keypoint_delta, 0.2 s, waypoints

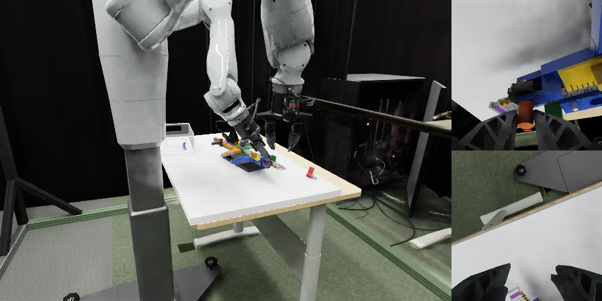R 158 250 786, -1 100 9, -100 -1 2, 41. L 143 332 935, 60 80 5, -5 -3 100, 12. Camera 422, 0 32 95, 100 0 0

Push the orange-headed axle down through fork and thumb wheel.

R500500500495500500504500500 L501499501498502510499502486
